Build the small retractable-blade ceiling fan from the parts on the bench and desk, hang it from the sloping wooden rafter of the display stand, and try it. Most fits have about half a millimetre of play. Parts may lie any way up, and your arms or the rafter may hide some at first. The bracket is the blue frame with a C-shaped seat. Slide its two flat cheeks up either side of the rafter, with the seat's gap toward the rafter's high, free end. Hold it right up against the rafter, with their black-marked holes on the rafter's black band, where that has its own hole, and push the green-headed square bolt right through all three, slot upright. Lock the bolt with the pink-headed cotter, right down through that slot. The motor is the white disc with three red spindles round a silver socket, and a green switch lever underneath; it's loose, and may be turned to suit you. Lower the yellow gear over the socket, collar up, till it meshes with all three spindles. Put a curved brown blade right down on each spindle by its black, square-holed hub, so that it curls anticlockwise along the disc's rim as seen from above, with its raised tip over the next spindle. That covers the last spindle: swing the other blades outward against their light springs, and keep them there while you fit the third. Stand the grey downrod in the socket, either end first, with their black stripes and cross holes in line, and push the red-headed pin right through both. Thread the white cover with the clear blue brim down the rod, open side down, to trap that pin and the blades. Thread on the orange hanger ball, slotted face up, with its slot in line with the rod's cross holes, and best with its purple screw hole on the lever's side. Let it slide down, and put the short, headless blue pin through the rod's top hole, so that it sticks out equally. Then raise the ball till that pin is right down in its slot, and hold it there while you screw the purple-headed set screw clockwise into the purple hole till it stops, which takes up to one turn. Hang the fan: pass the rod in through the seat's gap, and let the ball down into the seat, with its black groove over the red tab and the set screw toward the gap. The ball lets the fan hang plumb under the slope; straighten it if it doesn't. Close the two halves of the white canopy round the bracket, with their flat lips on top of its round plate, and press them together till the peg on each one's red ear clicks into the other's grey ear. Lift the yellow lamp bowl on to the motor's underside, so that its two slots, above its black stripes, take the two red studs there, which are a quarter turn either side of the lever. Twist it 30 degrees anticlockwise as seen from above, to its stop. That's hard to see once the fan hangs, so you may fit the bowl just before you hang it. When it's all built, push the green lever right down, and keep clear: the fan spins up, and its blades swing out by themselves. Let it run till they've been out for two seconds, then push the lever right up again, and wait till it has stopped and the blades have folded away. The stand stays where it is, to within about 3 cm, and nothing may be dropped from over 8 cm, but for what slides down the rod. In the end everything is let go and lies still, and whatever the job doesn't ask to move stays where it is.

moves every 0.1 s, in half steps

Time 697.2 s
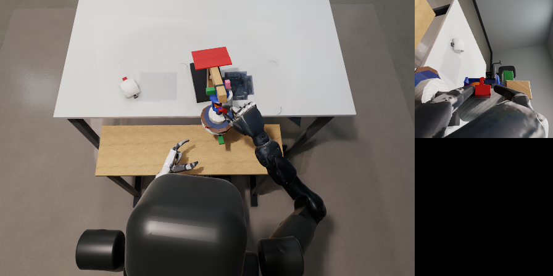C568 R513704359421522558494404528025e587739284 L484764344592503540461494592087e434764245

hold
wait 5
R515496489 L475490515505502514500
R529492478 L452482531509506528500
R525496479 L454480533509504526500
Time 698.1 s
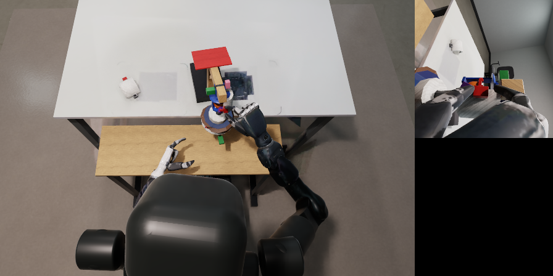C568 R515702357421520558495404527025e589739282 L478763347592511538463489592087e429764248

R543496478496502504500 L461474528509504526500
R559492475491502513500 L465474522509506528500
R559492477493504510500 L469474520509508524500
R563498479491506513500 L469478520509506524500e472494530
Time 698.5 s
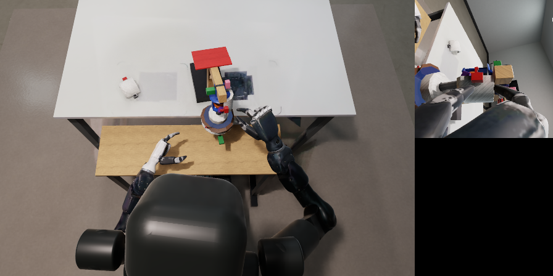C568 R525699353420517558503405531025e594738275 L472760350590524535470478593087e420763253

R569498480487506517500 L469478520509506528500e477494527
R573502482487508519500 L469476520509506526500
R575508484485508519500 L469472522511506525500
R575512484483508521500 L465474522512506529500
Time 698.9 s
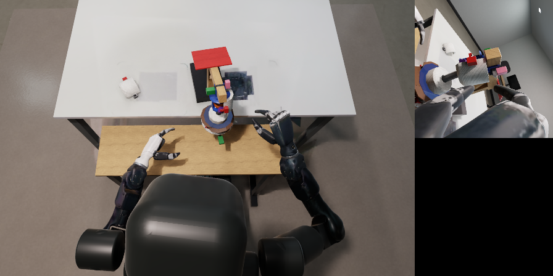C568 R539698351421510560519410539025e599737266 L467757353586538533478469592087e415761258

R563512487487508517500 L471478520509506526500e484492529
R561518487487508519500 L471476520509506528500e490494531
R567520486483508525500 L471472522512506529500
R552520489487508519500 L481474517509506522500
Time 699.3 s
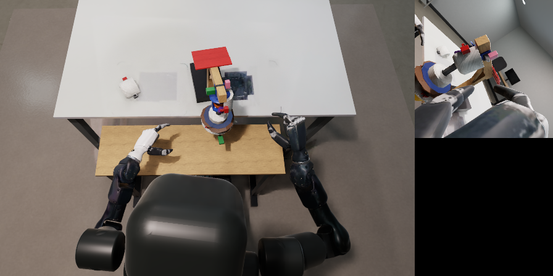C568 R551699349423503564534418545025e601737257 L461753356579552532489461591087e411759264

R552528489485508519500e496512454 L475476519509506526500
R561532489481508527500 L469480524512508533500e484488537
R544528492487506517500 L477482519509506524500e505496526
R538538490487506517500 L481478521509504520500
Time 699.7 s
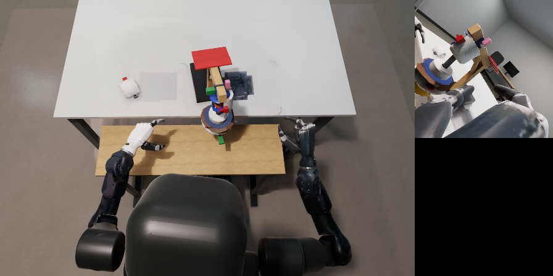C568 R560703347426499567546427550025e601738250 L456751359569564533500455589087e407757270

R550542489483508527500 L479480521512506529500
R559556489480512533500 L469478528514510537500
R555564487478512531500 L466476530514510539500e470472548
R532546490485508519500 L477484523509506524500e492486530
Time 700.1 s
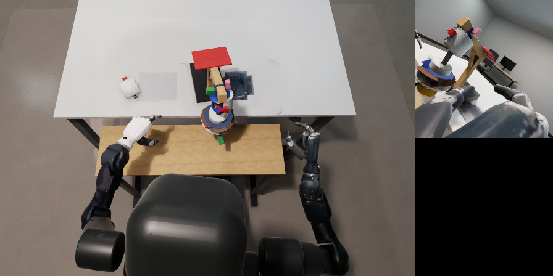C568 R570711346430493571562444555025e599740243 L451748363555576535516450585087e402753276

R529548488487508519500 L483484523507506520500
R537558488485508525500 L477490525507508528500
R530552490487508521500 L479488523509506524500
R527556489487508519500 L479488523509504524500
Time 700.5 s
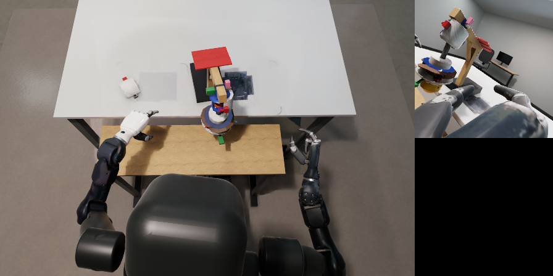C568 R575719344435490575571457556025e596742238 L447746367545581537526449582087e398749281

R531560486485508523500 L479492523508506530500
R531560488485506521500 L481492523507506526500
R535558486489506519500e471518474 L479490525509506524496
R543560484489506519500e469520474 L479494525507506526500
